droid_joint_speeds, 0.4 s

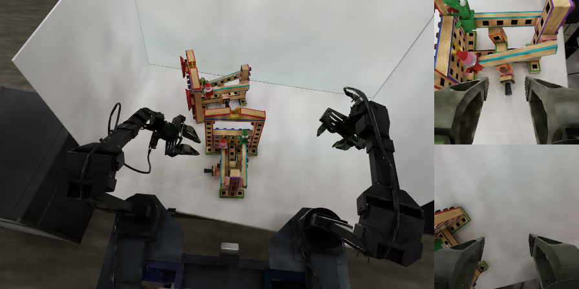R joints -14 -24 34 11 70 17, 269 -306 269, 20 13 -97, -54 -81 -22, 55. L joints -2 -10 47 -53 67 -63, 239 127 212, -3 -72 -69, -100 3 2, 41. Camera -197 31 996, 50 3 -87, 7 -100 1

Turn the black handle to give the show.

[-0.04, -0.08, 0.07, -0.11, -0.01, -0.15, 0.18, 0.03, 0.14, 0.15, -0.18, -0.18, 0.28, 0.41]
